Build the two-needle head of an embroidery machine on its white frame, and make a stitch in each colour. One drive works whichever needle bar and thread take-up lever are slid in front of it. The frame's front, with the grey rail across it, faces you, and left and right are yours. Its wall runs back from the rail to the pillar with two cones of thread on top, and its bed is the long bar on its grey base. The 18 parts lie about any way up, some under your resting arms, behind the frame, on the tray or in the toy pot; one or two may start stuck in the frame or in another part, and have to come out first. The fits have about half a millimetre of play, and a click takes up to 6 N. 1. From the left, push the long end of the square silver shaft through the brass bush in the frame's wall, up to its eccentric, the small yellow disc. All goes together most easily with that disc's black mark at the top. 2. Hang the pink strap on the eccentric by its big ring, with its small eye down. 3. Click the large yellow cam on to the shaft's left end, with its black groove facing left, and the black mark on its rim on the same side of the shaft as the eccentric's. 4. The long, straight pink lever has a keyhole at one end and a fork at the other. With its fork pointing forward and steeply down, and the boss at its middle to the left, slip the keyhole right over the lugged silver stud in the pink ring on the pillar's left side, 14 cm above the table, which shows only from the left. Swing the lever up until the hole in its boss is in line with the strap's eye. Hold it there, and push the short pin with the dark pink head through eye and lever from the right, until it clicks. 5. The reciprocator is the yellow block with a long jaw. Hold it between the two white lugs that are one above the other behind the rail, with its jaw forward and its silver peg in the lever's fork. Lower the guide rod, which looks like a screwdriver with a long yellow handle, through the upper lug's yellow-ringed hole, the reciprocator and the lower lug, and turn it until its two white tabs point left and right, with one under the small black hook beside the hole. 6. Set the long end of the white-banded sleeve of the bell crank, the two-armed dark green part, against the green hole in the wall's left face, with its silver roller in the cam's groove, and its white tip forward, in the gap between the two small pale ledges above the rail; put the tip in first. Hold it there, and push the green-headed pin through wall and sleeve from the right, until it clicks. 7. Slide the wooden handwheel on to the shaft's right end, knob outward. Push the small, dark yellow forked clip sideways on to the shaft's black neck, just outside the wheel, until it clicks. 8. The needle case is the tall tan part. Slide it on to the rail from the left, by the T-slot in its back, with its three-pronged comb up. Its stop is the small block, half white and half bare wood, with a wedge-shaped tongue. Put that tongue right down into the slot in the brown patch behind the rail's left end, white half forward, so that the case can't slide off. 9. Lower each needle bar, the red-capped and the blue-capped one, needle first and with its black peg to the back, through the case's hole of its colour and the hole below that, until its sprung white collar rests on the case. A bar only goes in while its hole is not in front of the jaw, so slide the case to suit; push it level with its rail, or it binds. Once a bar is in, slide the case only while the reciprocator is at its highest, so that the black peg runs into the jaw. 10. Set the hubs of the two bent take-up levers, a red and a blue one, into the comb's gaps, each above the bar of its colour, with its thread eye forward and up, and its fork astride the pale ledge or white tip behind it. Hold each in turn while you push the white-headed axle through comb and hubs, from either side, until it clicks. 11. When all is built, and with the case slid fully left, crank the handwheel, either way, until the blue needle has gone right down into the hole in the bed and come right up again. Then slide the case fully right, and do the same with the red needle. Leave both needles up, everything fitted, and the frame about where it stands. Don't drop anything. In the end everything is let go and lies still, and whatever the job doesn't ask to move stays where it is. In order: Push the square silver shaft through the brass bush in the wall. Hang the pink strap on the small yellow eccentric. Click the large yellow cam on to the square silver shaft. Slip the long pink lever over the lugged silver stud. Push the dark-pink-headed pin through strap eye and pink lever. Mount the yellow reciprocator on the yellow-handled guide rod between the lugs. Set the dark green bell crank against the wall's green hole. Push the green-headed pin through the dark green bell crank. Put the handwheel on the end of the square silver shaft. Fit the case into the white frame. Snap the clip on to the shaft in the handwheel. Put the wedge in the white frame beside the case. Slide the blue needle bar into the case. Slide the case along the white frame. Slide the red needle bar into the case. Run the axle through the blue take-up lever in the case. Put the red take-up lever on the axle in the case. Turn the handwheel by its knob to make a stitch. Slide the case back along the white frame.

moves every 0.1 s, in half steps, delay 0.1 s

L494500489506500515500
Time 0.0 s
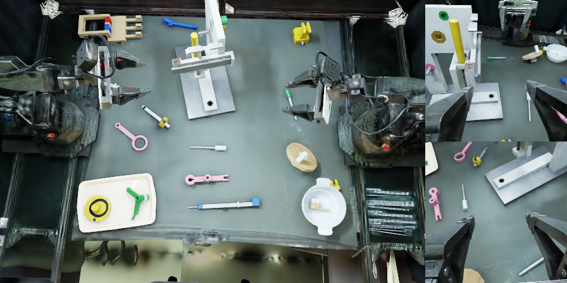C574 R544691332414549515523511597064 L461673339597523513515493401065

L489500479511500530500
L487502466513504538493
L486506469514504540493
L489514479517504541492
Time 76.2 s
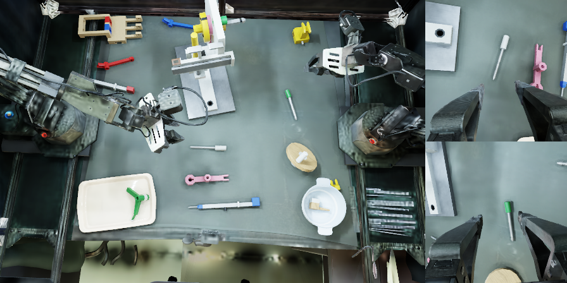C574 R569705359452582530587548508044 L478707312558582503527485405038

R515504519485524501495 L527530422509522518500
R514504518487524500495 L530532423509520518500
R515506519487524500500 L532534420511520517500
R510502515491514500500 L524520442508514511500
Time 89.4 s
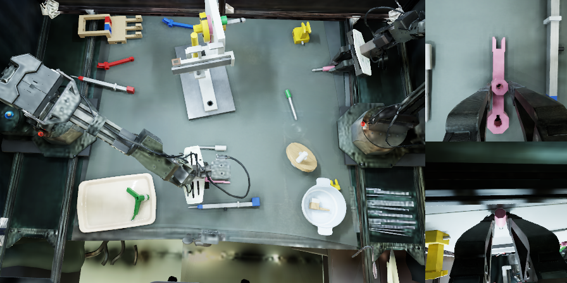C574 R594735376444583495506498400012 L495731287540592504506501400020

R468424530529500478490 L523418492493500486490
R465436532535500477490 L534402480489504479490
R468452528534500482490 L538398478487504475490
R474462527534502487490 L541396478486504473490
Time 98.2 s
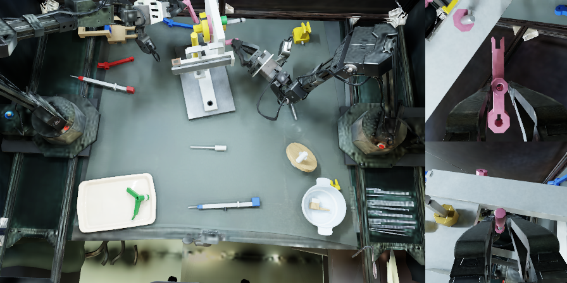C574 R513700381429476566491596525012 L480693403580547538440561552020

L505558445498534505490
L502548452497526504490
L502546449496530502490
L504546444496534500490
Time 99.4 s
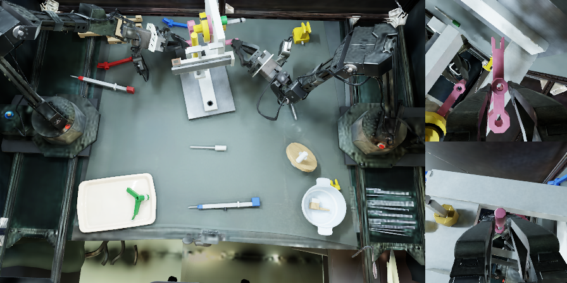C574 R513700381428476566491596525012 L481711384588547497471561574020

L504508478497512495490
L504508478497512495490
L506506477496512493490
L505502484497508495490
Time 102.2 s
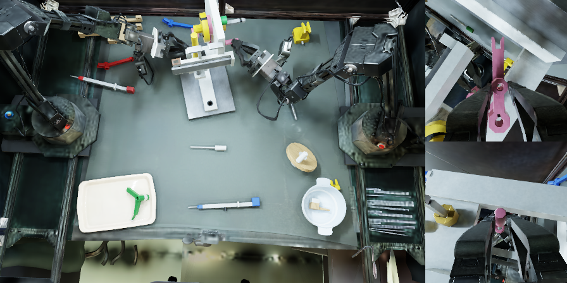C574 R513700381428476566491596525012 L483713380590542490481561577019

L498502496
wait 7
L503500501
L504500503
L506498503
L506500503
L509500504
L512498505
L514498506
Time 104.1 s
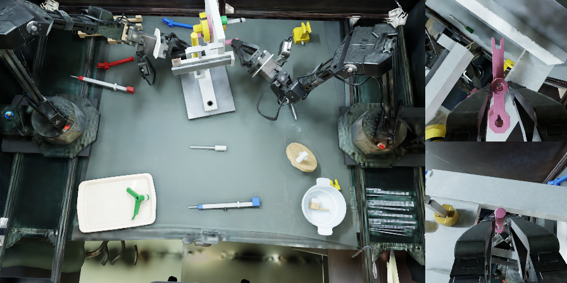C574 R513700381428476566491596525012 L485713380590542490480561577019

L506498503
L506498503
L504500503
L504498503
hold
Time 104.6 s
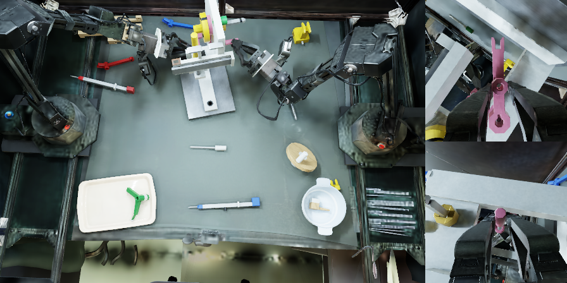C574 R513700381428476566491596525012 L486713380590542490480561577019

hold
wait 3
L507500501502502499490
L513502502
L517500502
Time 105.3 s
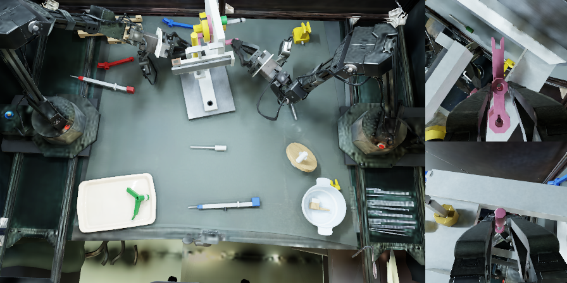C574 R513700381428476566491596525012 L487713380590542489481560577019

L515500503500502500490
L515500503
L514502501
L513500502
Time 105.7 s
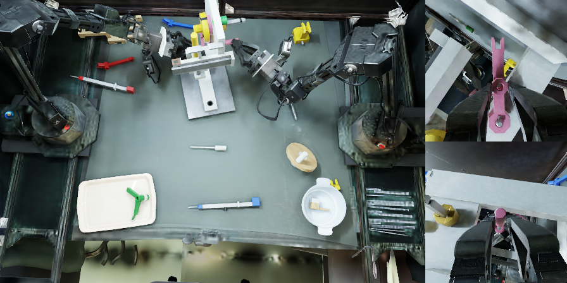C574 R513700381428476566491596525012 L490713381590542489482560578019

L508500502
hold
hold
hold
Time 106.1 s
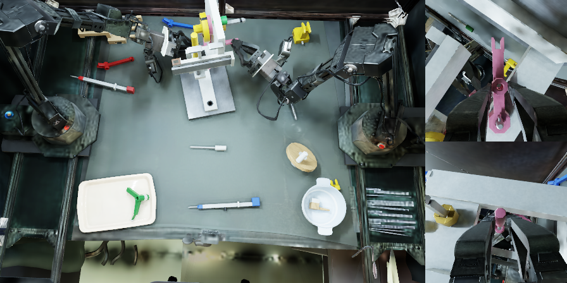C574 R513700381428476566491596525012 L491713381590542489482560578019

hold
L502494495483500498490
L501488488468500494490
L501486486460502492490
L501486486460502492490
L501484488460502492490
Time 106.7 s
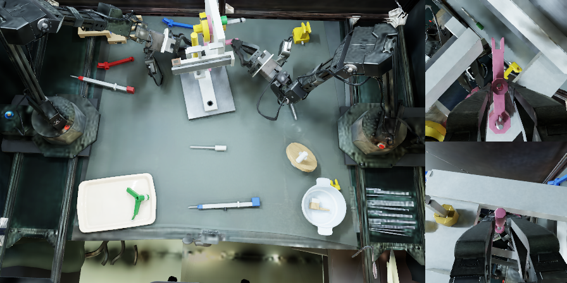C574 R513700381428476566491596525012 L491711379592535480484577562019

L501482488457500491490
L502482490457500491490
L500480491457500491490
L501480493457500491490
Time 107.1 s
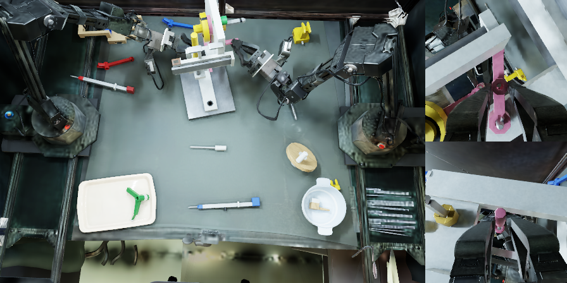C574 R513700381428476566491596525012 L491708377593525473488590543019

L501480493457500491490
L500480496457500491490
L498478496457500491490
L499478498454500490490
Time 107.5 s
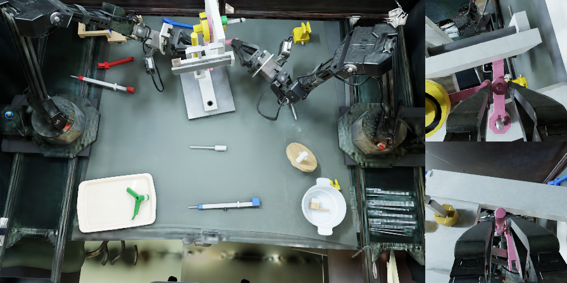C574 R513700381428476566491596525012 L492705376594511467493599514019

L500476500456500489490
L498478501457500491490
L497478504457500491490
L499486503472500494490
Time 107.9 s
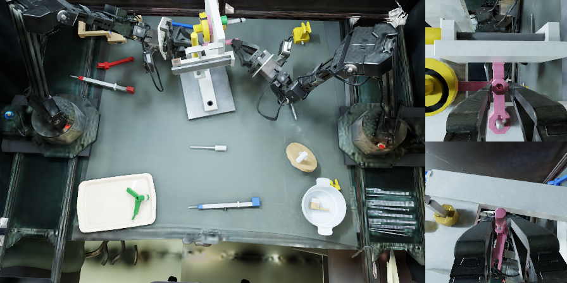C574 R513700381428476566491596525012 L492701376594497466499599487019

L499494503486498496490
hold
hold
hold
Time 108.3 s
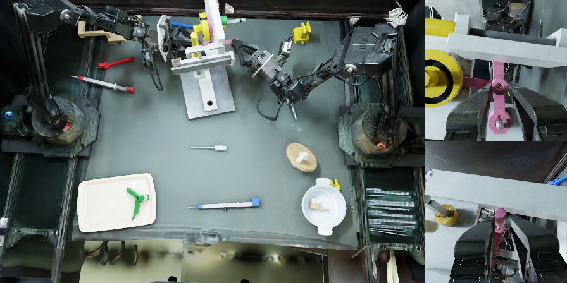C574 R513700381428476566491596525012 L492700376594494466500598482019

hold
R498498501501504497490
R496494502502508495490
R496494502502508495490
R491492496
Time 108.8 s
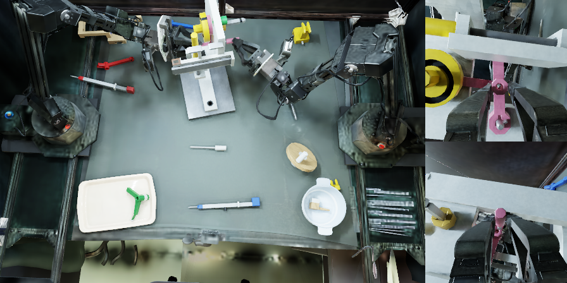C574 R513701382431478569495597525012 L492700376594493467501598481019

R493494495
R494492497
R493494495
R493492495
R495494496
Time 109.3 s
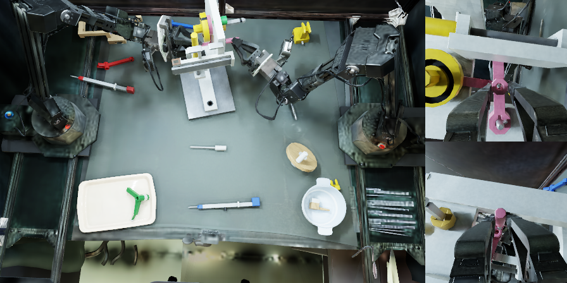C574 R513700382431478569495597526012 L492700376594493467501598481019

R496496497
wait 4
R497500499
R497500499
R494500497
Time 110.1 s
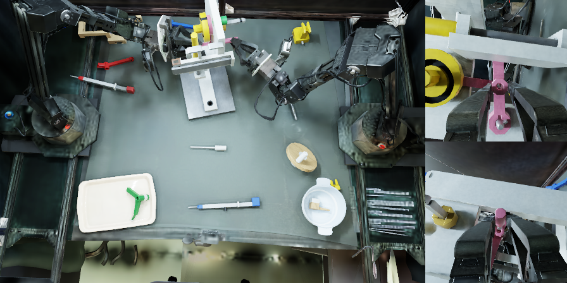C574 R512700382431478569495596526012 L492700376594493467501598481019

R495502498
R495502498
R494504501
R494504501
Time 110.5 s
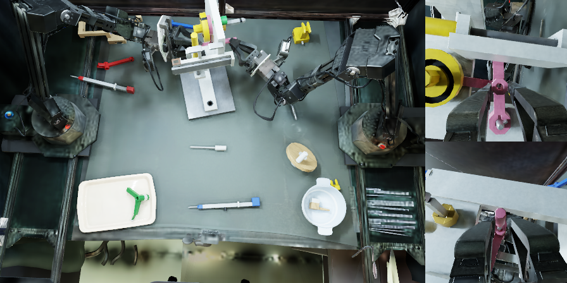C574 R511699381431477569494596526012 L492700376594493467501598481019

R493506499
R495506498
R494506497
R496508497
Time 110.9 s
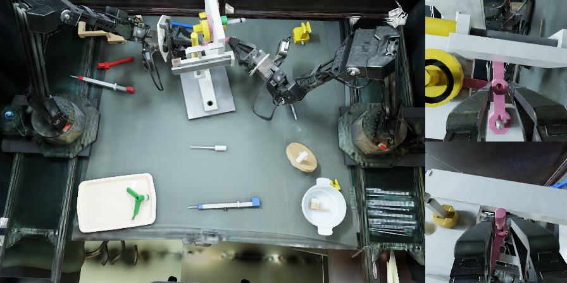C574 R511699382431477569494596526012 L492700376594493467501598481019

R496508497
R495508496
R495508496
R496508497
R496506497
R498504496
R500504500
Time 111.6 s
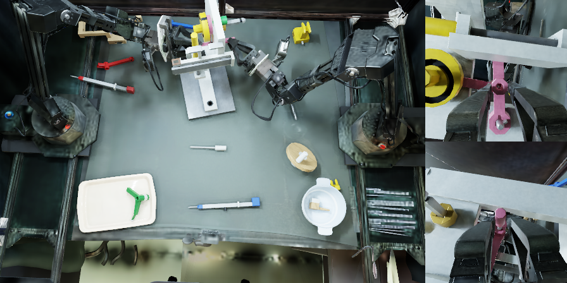C574 R510699381431477569494596526012 L492700376594493467501598481019

hold
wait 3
R499500498
R496500497
R494498497
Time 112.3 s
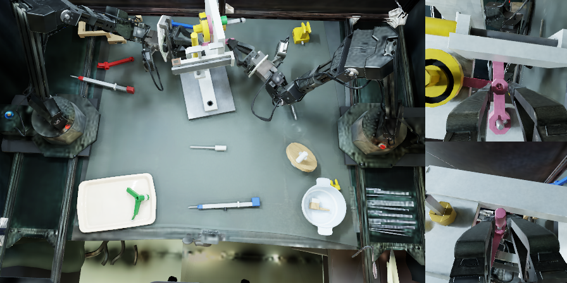C574 R510699381431478568494596526012 L492700376594493467501598481019

R495500498
R493500499
R493500499
R493500499
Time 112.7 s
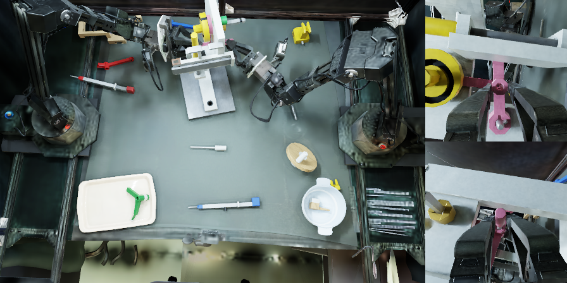C574 R508700380431478569494596526012 L492700376594493467501598481019

R492500498
R495500503
R497498504
hold
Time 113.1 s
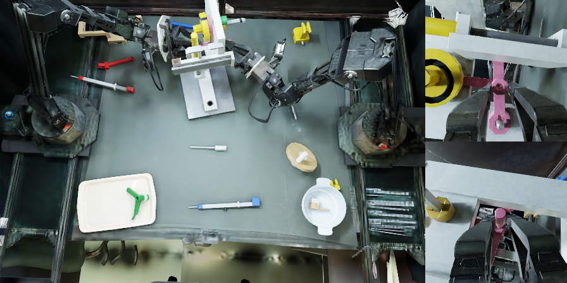C574 R507700380430478568494596526012 L492700376594493467501598481019

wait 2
R492498502
R486498499
R484500499
R490500498
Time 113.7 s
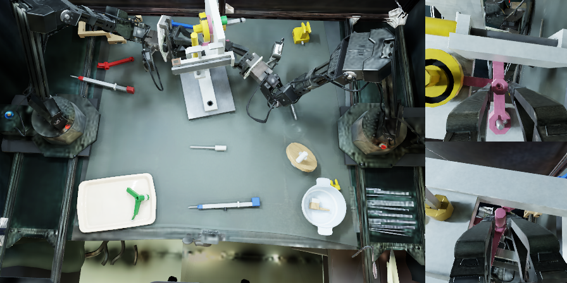C574 R505699380431478568495596526012 L492700376594493467501598481019

R491502500
R487500500
R483500498
R483500498
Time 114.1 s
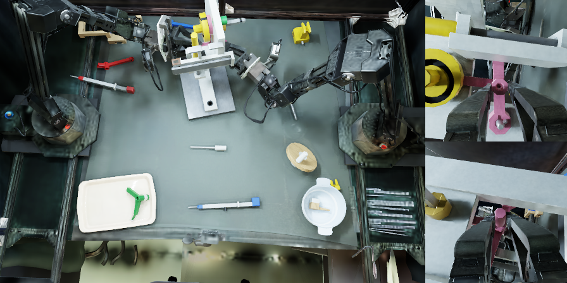C574 R504699379431478569494596526012 L492700376594493467501598481019

R487500498
R493500499
hold
hold
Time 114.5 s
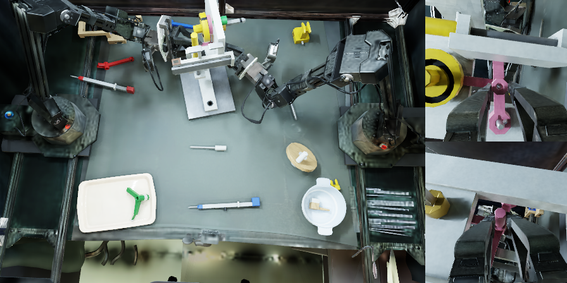C574 R502699379431478569495596526012 L492700376594493467501598481019

hold
R496500500
R493500499
R495502498
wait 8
R496502497
R494500497
R493500495
R494502497
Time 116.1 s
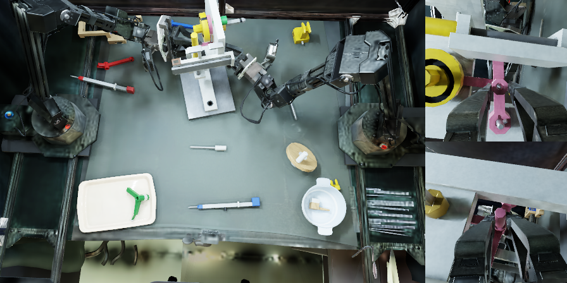C574 R502699379431478569495596526012 L492700376594493467501598481019

R494500497
R494500497
R494500497
R493500495
R495500496
R495500496
R493500495
R495500496
R494500494
R494500494
R494500494
R495500496
R494500494
R496500497
R500498500500500500490
R500500500500500500515 L500502500501500502515
R500498500500500500515 L500500500500500500515
R500500500500500500512 L499500498500500500512
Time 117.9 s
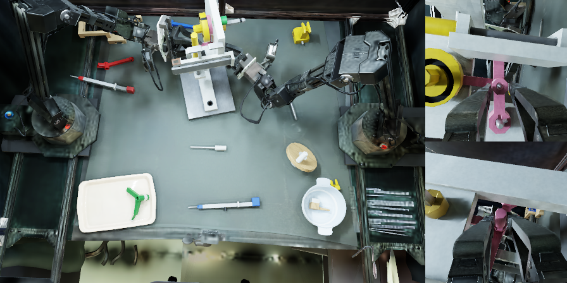C574 R502699380432478569495596526024 L492700376594493467500598481032

hold
hold
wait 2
R511502492 L488500504
R518506483 L479500507
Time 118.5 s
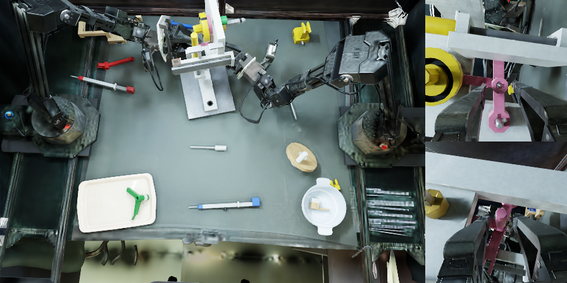C574 R502699379432477569495596526026 L491700375594493467500598481033

R517506484 L480498509
R517506484 L478498514
R518504486 L478498514
R519504485 L478500514
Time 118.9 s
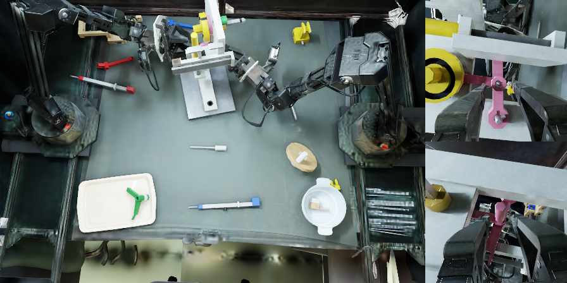C574 R504700377431477569495596527026 L489700376594493466500598481033

R519502485 L480500513
R519502488 L480498513
R519502488 L480500513
R517500489 L481500512
